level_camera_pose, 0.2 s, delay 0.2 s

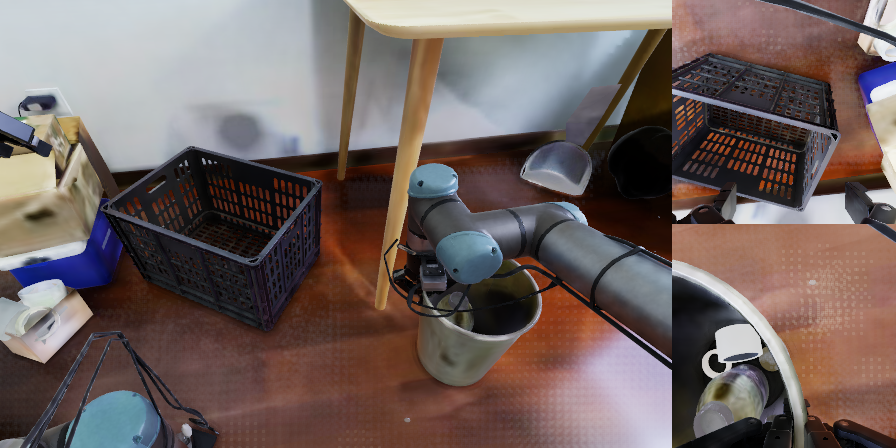R 187 636 460, 11 99 -1, -99 11 7, 6. L -532 326 542, 25 84 47, -96 17 22, 88. Camera 850, 0 67 74, 100 0 0
R547659365511599499401511507006 L367581386525584547404517522088

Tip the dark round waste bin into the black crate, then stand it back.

R547659365511599499401511507000
